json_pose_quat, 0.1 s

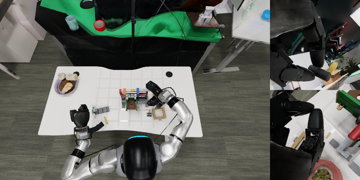R 300 -95 189, -36 79 -50, 62 -20 -76, 0, tips -7 85 123, 3 94 122, -44 50 62. L 277 316 276, 65 49 -58, -76 44 -48, 12, tips -14 -77 124, -11 -97 122, -52 -47 58. Camera 1 3 1077, 42 -2 -91, -8 -100 -2
{"right": {"position": [0.300, -0.095, 0.189], "rotation": [0.500, -0.773, -0.390, -0.019], "gripper": 0.000, "thumb": [-0.007, 0.085, 0.123], "index": [0.003, 0.094, 0.122], "middle": [-0.044, 0.050, 0.062]}, "left": {"position": [0.277, 0.316, 0.276], "rotation": [0.457, -0.529, 0.715, 0.004], "gripper": 0.012, "thumb": [-0.014, -0.077, 0.124], "index": [-0.011, -0.097, 0.122], "middle": [-0.052, -0.047, 0.058]}}

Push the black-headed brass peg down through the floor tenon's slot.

{"left": {"position": [0.279, 0.311, 0.290], "rotation": [0.476, -0.510, 0.716, 0.006], "gripper": 0.000}}
